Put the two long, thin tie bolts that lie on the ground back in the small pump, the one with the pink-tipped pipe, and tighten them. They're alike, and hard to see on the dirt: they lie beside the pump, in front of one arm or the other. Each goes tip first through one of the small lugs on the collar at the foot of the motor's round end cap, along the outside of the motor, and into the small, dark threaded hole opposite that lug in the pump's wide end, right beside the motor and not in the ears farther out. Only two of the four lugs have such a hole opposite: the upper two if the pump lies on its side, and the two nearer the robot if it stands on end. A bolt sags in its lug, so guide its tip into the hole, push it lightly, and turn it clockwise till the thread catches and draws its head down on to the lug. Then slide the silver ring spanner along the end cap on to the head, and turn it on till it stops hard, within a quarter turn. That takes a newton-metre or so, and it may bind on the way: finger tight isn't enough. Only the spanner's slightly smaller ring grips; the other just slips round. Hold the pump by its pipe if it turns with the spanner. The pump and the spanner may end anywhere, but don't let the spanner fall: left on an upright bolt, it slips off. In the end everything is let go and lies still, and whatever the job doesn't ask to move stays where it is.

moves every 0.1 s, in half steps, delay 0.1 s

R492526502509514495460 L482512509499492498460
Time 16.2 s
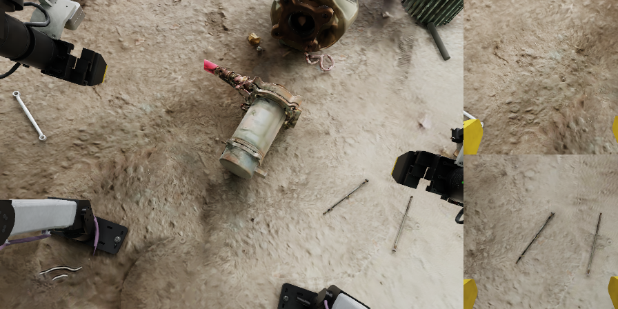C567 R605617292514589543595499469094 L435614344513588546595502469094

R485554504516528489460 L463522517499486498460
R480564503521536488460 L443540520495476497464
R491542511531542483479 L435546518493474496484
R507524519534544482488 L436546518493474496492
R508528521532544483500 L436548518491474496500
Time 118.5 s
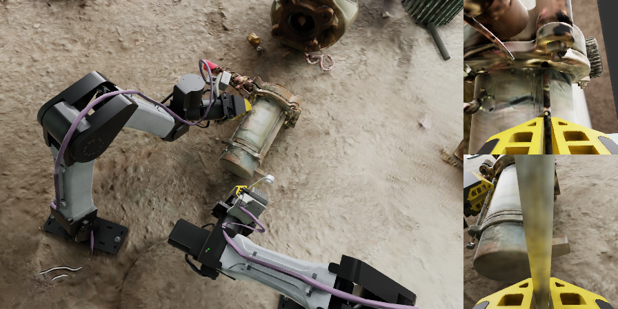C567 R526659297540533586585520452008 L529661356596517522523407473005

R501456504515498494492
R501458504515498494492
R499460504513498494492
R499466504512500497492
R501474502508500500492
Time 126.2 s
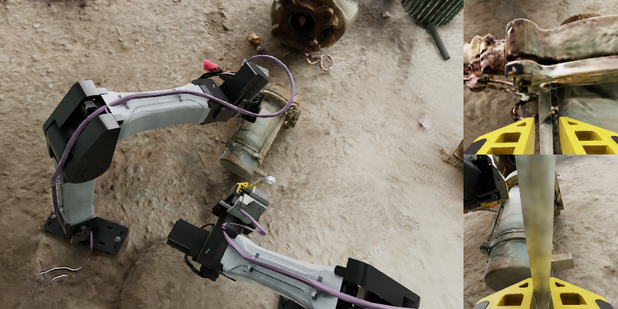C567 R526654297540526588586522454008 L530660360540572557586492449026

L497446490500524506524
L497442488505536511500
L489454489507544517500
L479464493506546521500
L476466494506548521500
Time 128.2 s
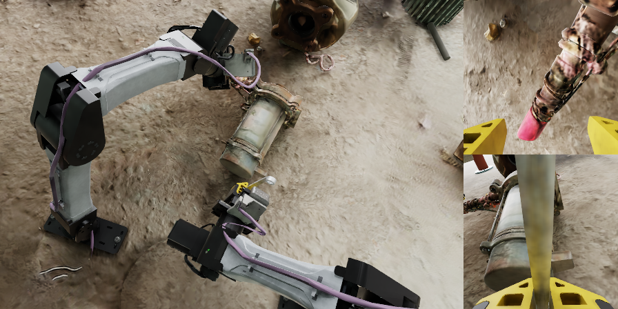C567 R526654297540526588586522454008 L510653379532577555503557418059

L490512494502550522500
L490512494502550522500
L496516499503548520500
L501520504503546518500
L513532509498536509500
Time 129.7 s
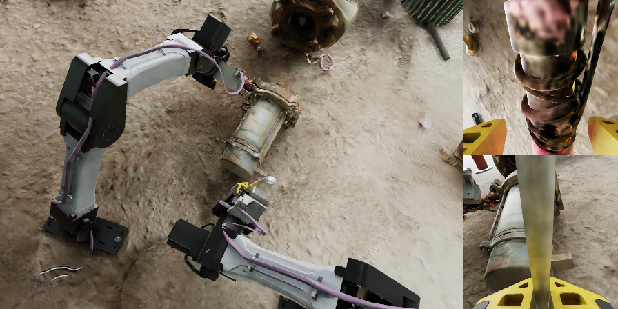C567 R526654297540526588586522454008 L506668391526580554458559431059

L525506485487508483500
L524500483487506483500
L522494483487506485500
L524492481487506485500
L521492479487506485500
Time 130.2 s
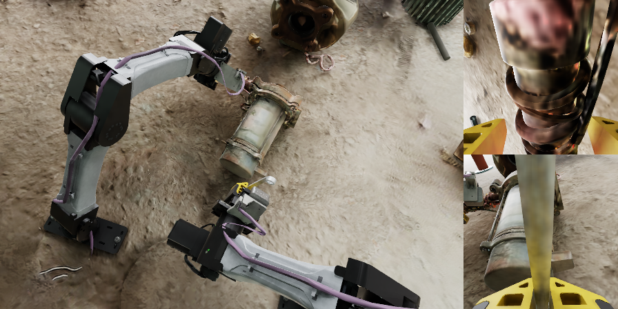C567 R526654297540526588586522454008 L507670393526580554458559431059

L518496476487506485500
L518498476486506485500
L518498476486506485500
L515498479489506489500
L510496483492504492500
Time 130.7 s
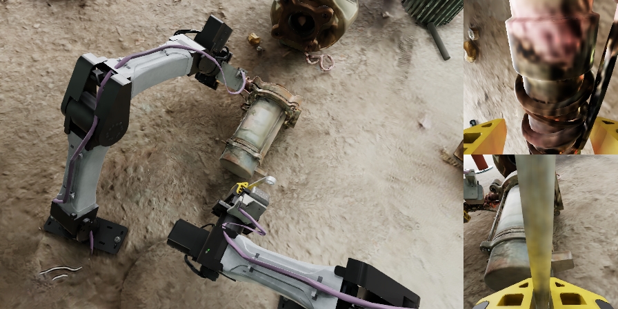C567 R526654297540526588586522454008 L508670392529581552459559431059

L505494488494504493500
L502494493
L499492496
L498490501
L498490501
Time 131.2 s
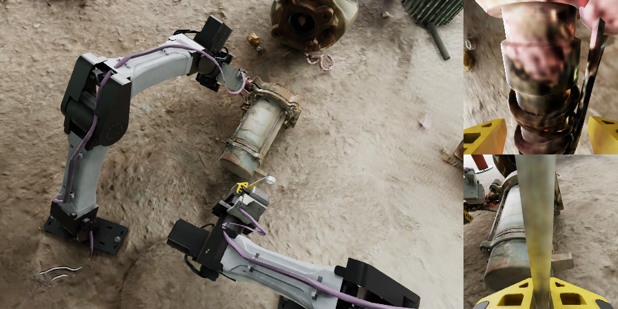C567 R526654297540526588586522454008 L509671390533582547460557428059

L498490501
L498490501
L498490501
L498492501
L498496501
hold
L498504501
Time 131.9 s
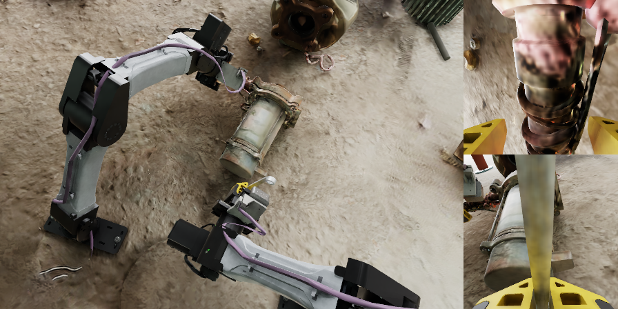C567 R526654297540526588586522454008 L509669390534581548460558429059

L498504501
L498504501
hold
hold
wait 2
L501500502502500501460
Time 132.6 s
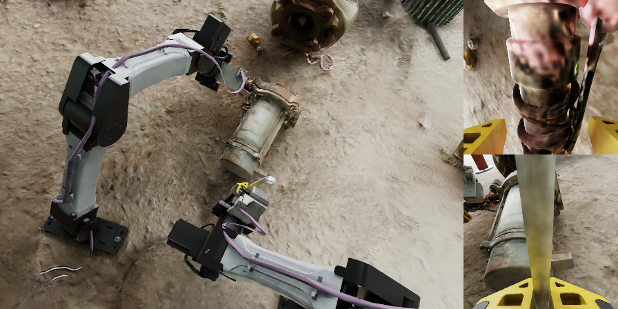C567 R526654297540526588586522454008 L509670390533582547460558429059

L501500502502498501460
L501500502502498501460
L501500502502500499474
L502500501500500500474
L502500501500500500474
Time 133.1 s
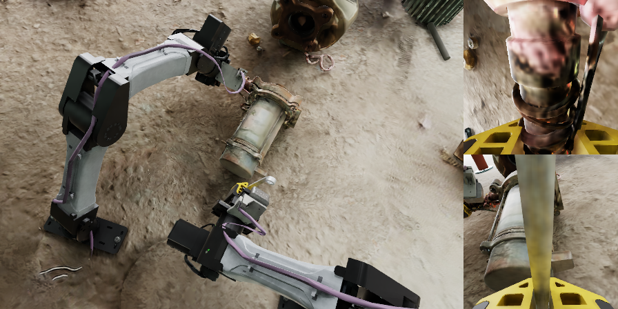C567 R526654297540526588586522454008 L509670390533582548460558429027

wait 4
L498498501502496499490
L494496500501492498490
L488498495501488498490
L483498490501486498490
L477498484500482500490
L471500479498480501490
L466500474496478501490
L463500473494478502490
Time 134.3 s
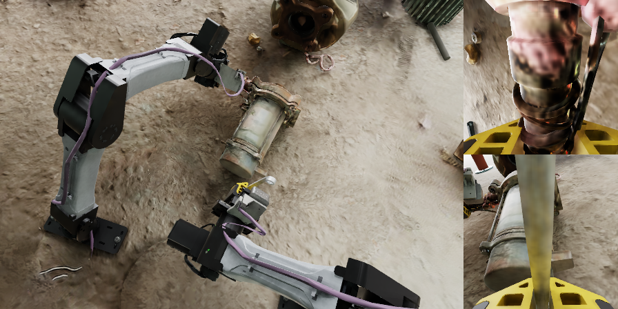C567 R526654297540526588586522454008 L508670389532579552463561430027

L463500471492478502490
L464500467490478501490
L464502462490478501490
L466502460490478501490
L469500457489478499490
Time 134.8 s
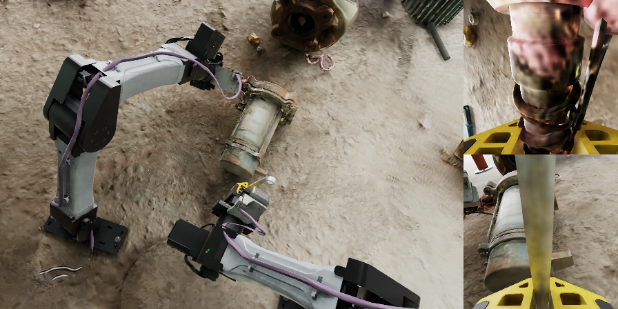C567 R526654297540526588586522454008 L503670388527578556469562428027

L473500456489480499490
L474500453487480499490
L480500452487482497490
L485500454487484497490
L488500451487486497490
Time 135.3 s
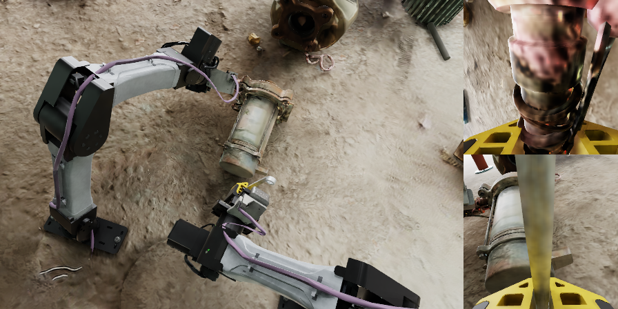C567 R526654297540526588586522454008 L499670386521578559476563426027

L490500449487488497490
L491502444487488497490
L493502444485490498490
L498502449484494496490
L505504451484496496490
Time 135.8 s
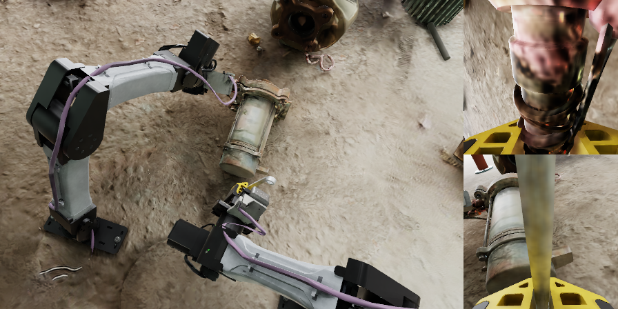C567 R526654297540526588586522454008 L496669385517577561479563425027

L507504452484498496490
L507504452484498496490
L507504452484498496490
L507504452484498496490
L507504452484498496490
L507504452484498496490
L507504452484498496490
L507504452484498496490
L507504452484498496490
L507504452484498496490
L507504452484498496490
L500500500500500500490
hold
L499502496
L501502496
R491498505493496483492 L503502495
R482496511485494469492 L503502495
R464494520480492458492 L501502496
R450488529479492454492 L501502496
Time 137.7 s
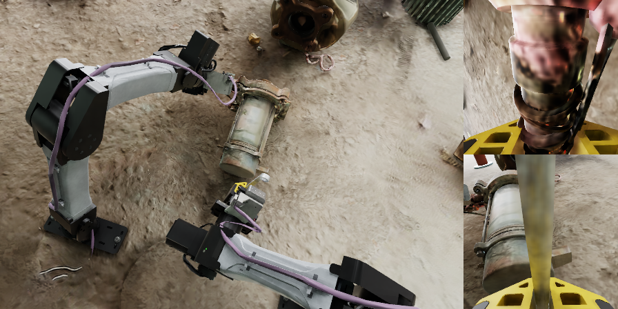C567 R524654298541526588588513455008 L495669385517577561480563425027

R445488532478490452492 L501502496
R448490531477490448492 L501502496
R453488532477490448492 L499502496
R451488534479490446492
R451486534479492446492 L499502496
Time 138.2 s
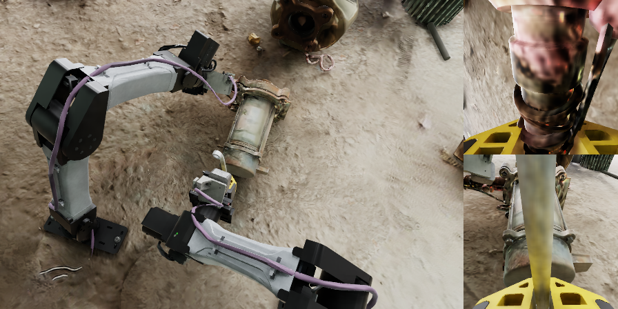C567 R512654304543526587590481461008 L495669385517577561480563425027

R451486534479492446492 L499502496
R460488536481494447492 L499502496
R471490537483494447492
R482500540487498446492
R489504543488500449492
